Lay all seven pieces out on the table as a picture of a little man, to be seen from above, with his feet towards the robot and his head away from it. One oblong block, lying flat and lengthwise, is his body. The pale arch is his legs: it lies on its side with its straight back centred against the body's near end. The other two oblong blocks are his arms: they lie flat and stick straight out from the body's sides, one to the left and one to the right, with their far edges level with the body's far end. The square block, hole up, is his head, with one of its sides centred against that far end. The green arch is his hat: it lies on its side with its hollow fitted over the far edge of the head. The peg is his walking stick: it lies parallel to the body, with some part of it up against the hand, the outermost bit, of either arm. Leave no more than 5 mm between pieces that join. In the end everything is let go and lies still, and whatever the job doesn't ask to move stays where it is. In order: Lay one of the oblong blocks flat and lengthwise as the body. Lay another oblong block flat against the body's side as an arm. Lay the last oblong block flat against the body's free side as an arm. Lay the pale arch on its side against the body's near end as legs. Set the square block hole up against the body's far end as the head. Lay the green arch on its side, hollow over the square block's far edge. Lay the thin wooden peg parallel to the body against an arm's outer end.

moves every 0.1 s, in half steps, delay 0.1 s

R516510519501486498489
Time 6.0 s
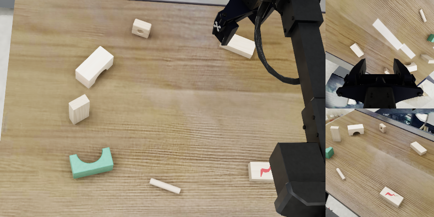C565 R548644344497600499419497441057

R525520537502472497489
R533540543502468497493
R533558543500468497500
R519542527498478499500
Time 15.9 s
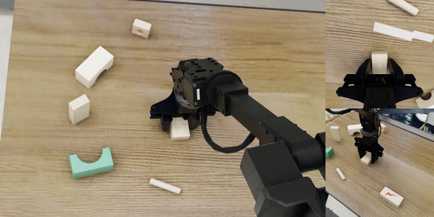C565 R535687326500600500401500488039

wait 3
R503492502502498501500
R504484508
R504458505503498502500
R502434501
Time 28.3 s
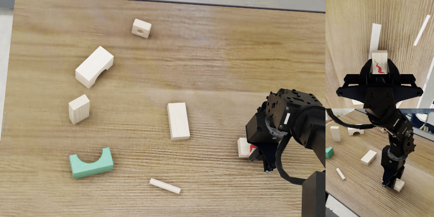C565 R565683315500600500503500400027

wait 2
R482486511499498502490
R465474523500496503490
R447482537500492503490
R436496545498488503490
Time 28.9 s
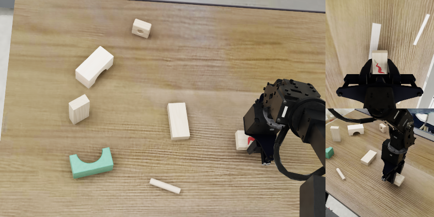C565 R562679318500600500502500400027

R442504537496488502490
R444516531494490501490
R449520531496492502490
R452522527496490502490
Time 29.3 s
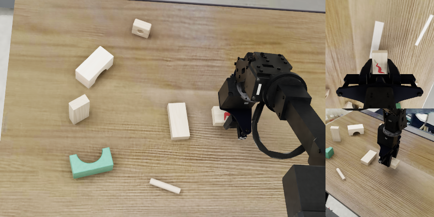C565 R553678327499600501507501400027

R464520518496494502490
R474524508
R482530501
R487530498
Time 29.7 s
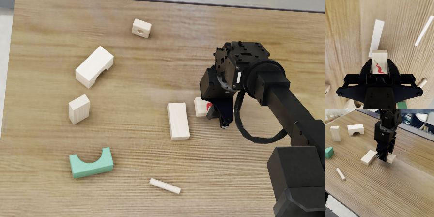C565 R548681330499600500510500401028

R488526499
R490524497
R492520497
R491520498
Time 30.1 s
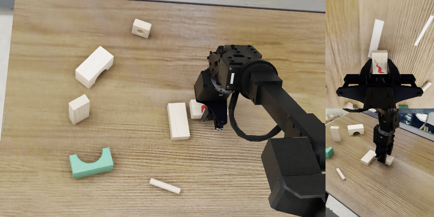C565 R546684331499600500511500401028

R490522497
R488522496
R491516496
R495512494
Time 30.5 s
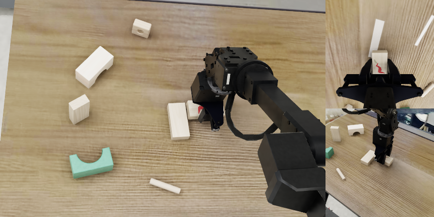C565 R546685331499600500511500401028

R496510495
R495512496
R497508498
R497504498
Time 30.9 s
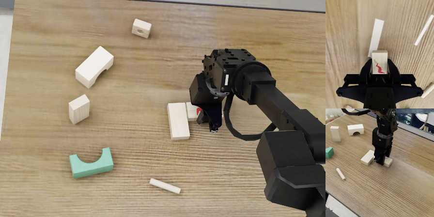C565 R545686331498600500510500401028

R497504498
hold
R498504499
hold
R498500499500498500514
R498500499500498500514
R498502499500498500511
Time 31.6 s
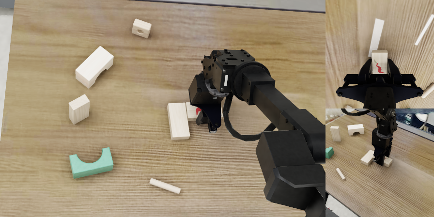C565 R545687331498600500511501401034

hold
R502500497
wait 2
R502494501
R502488504501500498500
R501458506
R498428503
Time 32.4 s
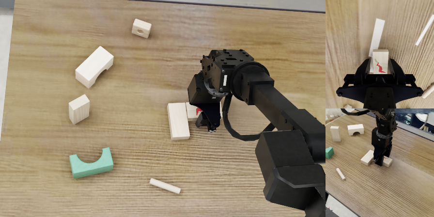C565 R545686330498600499511499401040

R474412505505516494505
R450406510506530489505
R434430505501530488500
R431454505500530487500
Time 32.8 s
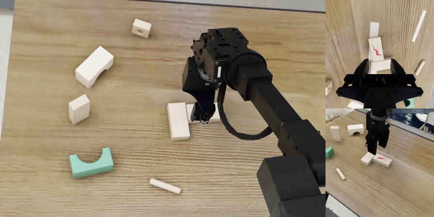C565 R539674329503600494494494400044

R432468501498530486500
R430472500498530486500
R431480498498530486500
R431484498497530488500
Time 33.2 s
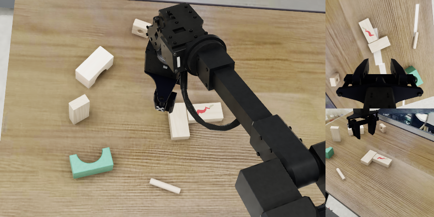C565 R527667329510599490468494405045

R430486497497532488500
R428490496496534489500
R428494496496532489500
R430496497496532489500
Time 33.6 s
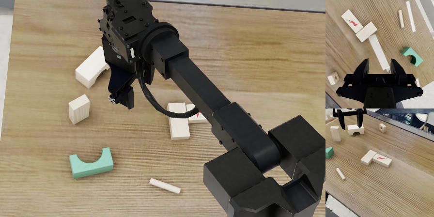C565 R514665328516597483445495417045

R437500497496530489500
R445502496497526490500
R457502497496520492500
R464504498498516493500
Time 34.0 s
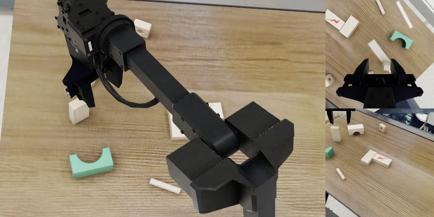C565 R503666327519595476428497430045

R472506501501514496500
R479506502500510497500
R482504501500508497500
R484502501500510497500
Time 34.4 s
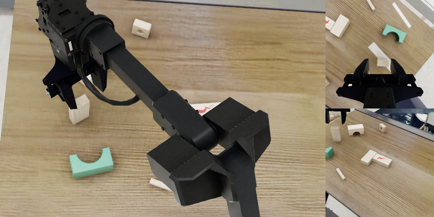C565 R498668327520594473423499437045

R484500501501508498500
R486500502501508498500
R484500501500508500500
R492498501
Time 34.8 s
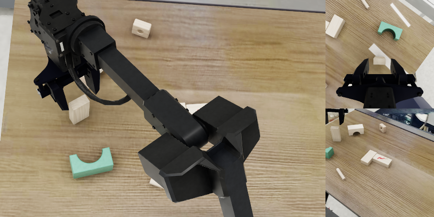C565 R496670327520594471419500441045

R496494502
R498492503
R498492503
R498492503
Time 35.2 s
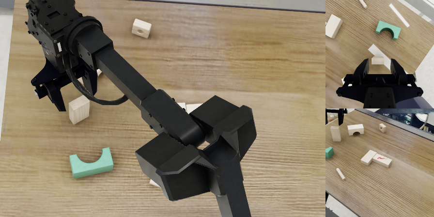C565 R495670326520593471419499442045

R499494504
R499496502
hold
hold
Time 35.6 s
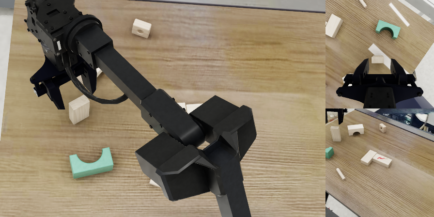C565 R495669327520594471418499442045

hold
R508506506502502497500
R513516512
R511530508
R508538506500498500500
R508542503
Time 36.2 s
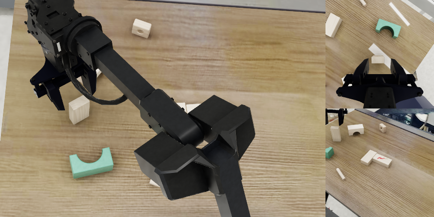C565 R495672327520594471418500443045

R506544505
R502544501501496498500
R498544499
R500530497
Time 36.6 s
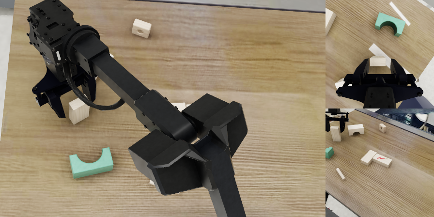C565 R495679327520594471418500443045

R503520500
R502516501
R502514501502496501474
R502510501500496500474
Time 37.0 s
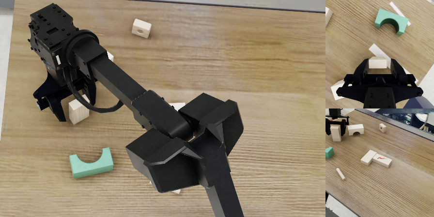C565 R495682327520594471418500443040

R502506501500498500484
R502506501500498500492
R502506501500498500492
R502506501500498500492
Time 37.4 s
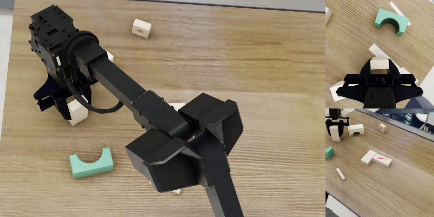C565 R495682327520594471418500443028

R500482503503500500490
R498458506504500501490
R498464503
R498478503
R499486502
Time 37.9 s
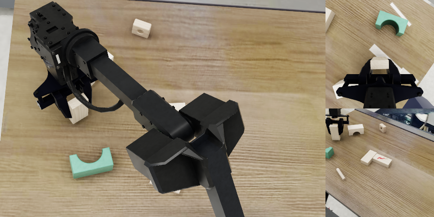C565 R495680327521593471418501443028

R499488502
R500488500
R500488500
R500492500
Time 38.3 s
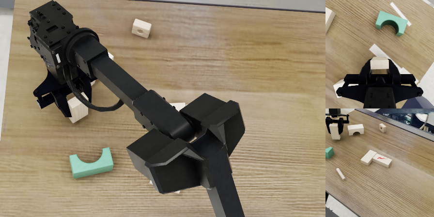C565 R495680327521594472418501443028

R499494502
hold
hold
hold
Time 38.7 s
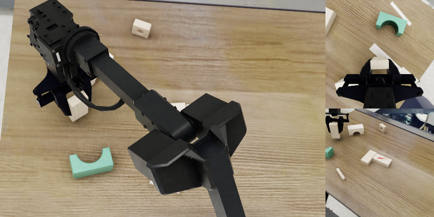C565 R495679327521594472418501443028

hold
R507494500511510496490
R513490500522520491490
R514490501527524491490
R513492500527524491490
R513494500527524491490
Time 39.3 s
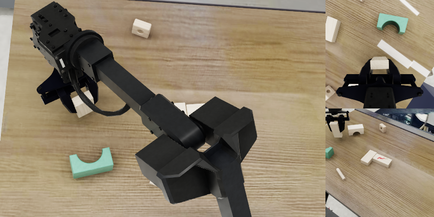C565 R498677328525595482412514455028

R513496500527522491490
R513498500527522491490
R513498500527524491490
R513500500527524491490
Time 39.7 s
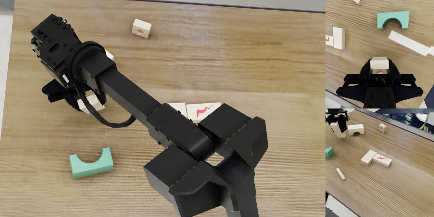C565 R501676328531595496408529475028

R513500500527522491490
R513500500526522492490
R514500498526524492490
R513500500527524491490
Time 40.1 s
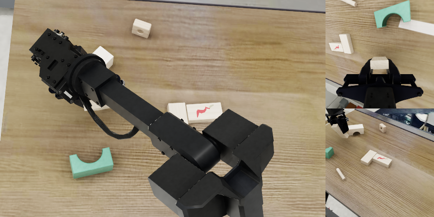C565 R505675329539592507408539499028

R513502500527522491490
R515502496526522489490
R518502496526524489490
R518506496524524488490
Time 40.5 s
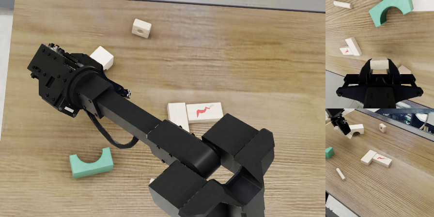C565 R508675329549586517414545523028

R518514496524522485490
R519512494524524485490
R518510493522524487490
R518510496524524485490
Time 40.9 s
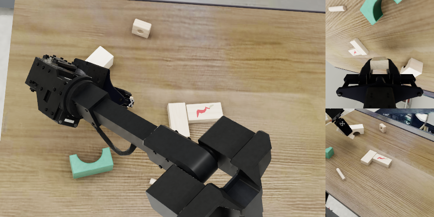C565 R511673329558578525423543547028

R518512496524522485490
R518512496522522484490
R519512494522524484490
R517512498524524488490
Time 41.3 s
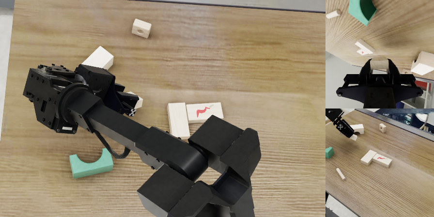C565 R515673329569567527437539567028

R514510501526524489490
R519510502525526487490
R523510503524526485490
R524512501522526487490
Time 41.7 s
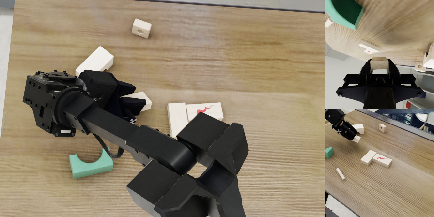C565 R518674329579556525453529583028

R523514500524526488490
R520514500525526487490
R522516501524526485490
R524518501524528485490
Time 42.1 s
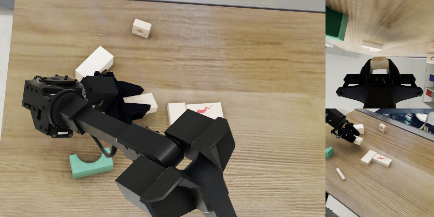C565 R520674329587545521469515594028

R527520501525528487490
R524528501517522490490
R520532500506514495490
R516532499504512495490
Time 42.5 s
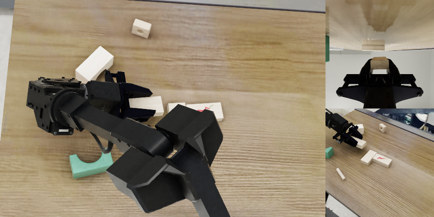C565 R523677329592537514484501599028

R514528498502510497490
R511520498500508497490
R513518500500504497490
R514520501
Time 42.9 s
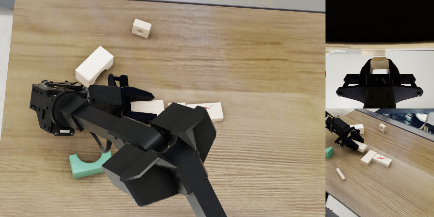C565 R524680329593535512487499599028

R514522501
R514524501498500499490
R513518502
R512514501
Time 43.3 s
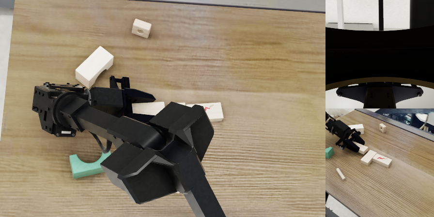C565 R525682329593534512488499599028

R510512500
R510512500
R509512502
R510510500
R507508500
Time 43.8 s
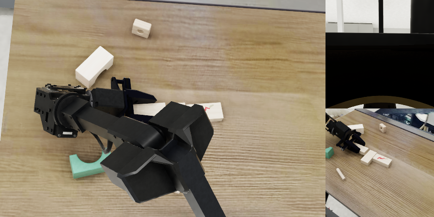C565 R525683329593534512487499599028

R504504501
hold
hold
hold
R500500500500500500514
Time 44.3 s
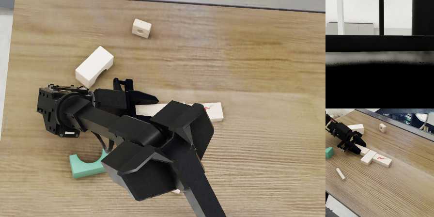C565 R526683329593534511488499599028

R500500500500500500514
R500500500500500500511
hold
hold
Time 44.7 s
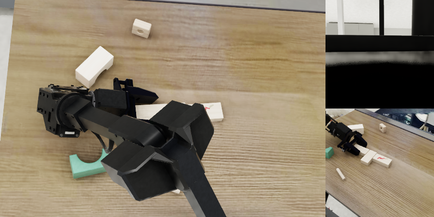C565 R526683329593534511488499599040

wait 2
R500496500
R500490500
R496464499
R491438498498496499500
R476434512497484508506
R462442524494472518506
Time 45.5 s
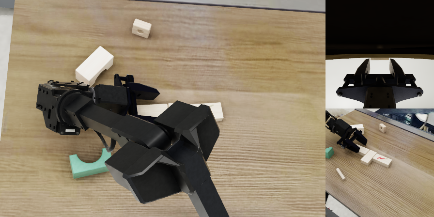C565 R526678329593534513487500599041

R458460529494468521500
R455472526494464518500
R453478525492464517500
R453482525492466517500
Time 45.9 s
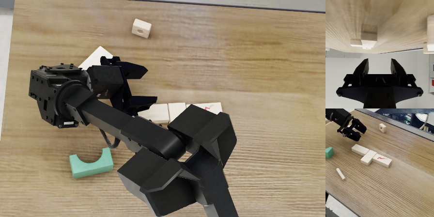C565 R521673335585545528467504594046

R453484525492466517500
R456486525492466517500
R459490524491468518500
R463492525491470518500
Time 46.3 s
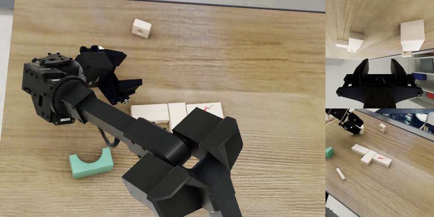C565 R514672340571556542447505584046

R465494526491470518500
R466494525492472517500
R475492516496482512500
R484498511497488508500
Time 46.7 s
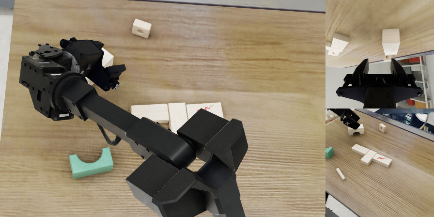C565 R506673345555566551430503571046

R487502510496490505500
R488504509496490505500
R490506507496490505500
R491506506496492505500
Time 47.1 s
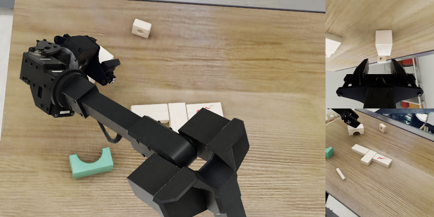C565 R504674347549568554425501566046

R491508506495492504500
R491510506495490504500
R495506504496494502500
hold
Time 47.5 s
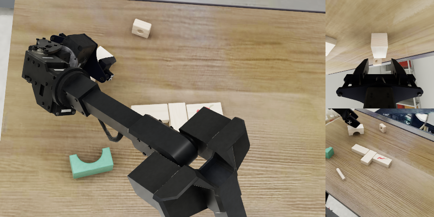C565 R502675348544571556422499562046

hold
hold
R495516496500498497500
R496532495
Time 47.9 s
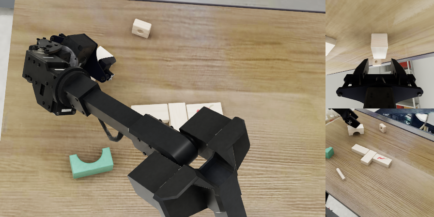C565 R502675348544571555422500562046

R496542495
R495540496
R495524496
R498514496
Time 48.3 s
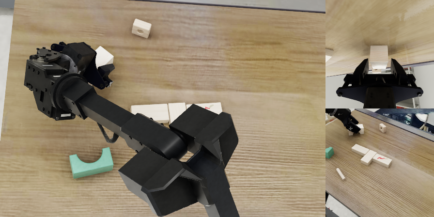C565 R502682348544571555422501562046

R497512498
R497508498502498501474
R496506495500498500474
R497502498501498498484
